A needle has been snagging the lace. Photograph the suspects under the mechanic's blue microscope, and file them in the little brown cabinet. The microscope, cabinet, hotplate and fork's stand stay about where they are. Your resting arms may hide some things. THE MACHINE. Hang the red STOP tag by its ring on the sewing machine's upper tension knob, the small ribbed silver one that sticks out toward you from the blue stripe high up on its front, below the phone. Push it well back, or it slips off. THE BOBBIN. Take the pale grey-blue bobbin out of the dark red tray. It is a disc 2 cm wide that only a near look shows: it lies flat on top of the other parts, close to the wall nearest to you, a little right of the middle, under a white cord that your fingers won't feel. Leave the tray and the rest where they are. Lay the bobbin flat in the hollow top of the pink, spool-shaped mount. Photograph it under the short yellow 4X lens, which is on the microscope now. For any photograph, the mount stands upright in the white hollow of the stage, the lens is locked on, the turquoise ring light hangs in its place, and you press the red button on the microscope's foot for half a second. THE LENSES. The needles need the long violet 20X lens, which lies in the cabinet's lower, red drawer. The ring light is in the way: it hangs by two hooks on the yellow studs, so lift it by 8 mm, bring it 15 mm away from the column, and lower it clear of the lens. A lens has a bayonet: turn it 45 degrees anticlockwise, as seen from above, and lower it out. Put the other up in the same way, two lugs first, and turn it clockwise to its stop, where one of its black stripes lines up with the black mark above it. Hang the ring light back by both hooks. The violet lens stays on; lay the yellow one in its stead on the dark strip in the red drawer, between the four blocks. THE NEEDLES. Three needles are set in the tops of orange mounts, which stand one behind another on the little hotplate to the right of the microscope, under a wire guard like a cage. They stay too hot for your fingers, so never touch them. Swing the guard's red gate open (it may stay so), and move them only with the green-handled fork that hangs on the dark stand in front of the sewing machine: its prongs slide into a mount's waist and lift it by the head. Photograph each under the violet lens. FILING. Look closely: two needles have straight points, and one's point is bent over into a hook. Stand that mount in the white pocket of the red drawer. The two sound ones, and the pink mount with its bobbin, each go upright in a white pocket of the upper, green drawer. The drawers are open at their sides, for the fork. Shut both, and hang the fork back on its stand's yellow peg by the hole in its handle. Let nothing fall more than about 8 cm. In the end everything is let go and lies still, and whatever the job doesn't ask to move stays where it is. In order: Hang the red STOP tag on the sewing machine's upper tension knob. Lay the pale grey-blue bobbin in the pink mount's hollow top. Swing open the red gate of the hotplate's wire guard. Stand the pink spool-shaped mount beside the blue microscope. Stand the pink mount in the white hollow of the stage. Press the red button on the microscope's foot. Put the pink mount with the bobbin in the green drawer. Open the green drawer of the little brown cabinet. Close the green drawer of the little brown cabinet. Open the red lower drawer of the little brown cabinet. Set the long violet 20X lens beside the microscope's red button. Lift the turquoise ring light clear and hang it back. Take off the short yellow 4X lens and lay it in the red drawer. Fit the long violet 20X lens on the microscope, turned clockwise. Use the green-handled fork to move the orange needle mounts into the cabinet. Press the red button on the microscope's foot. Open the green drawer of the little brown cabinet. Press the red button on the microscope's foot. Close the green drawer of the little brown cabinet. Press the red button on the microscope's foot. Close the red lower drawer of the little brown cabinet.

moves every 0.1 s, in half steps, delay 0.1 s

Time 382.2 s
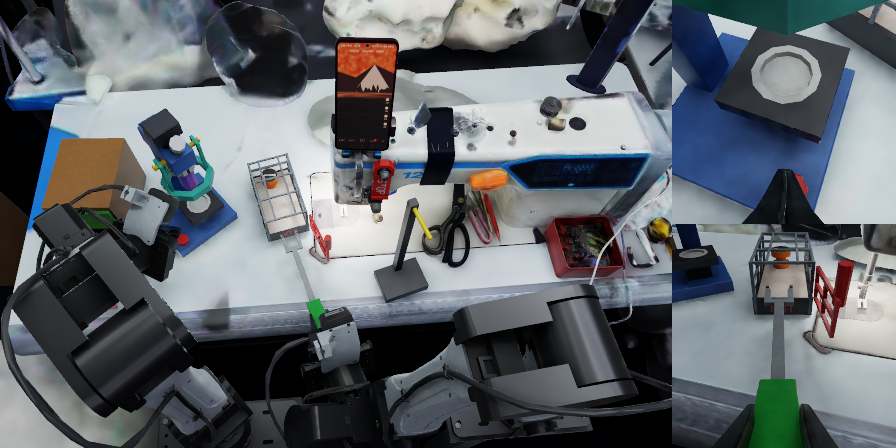C562 R495689313467526591594500535022 L435692350534564569590501456000

hold
hold
hold
L500496502
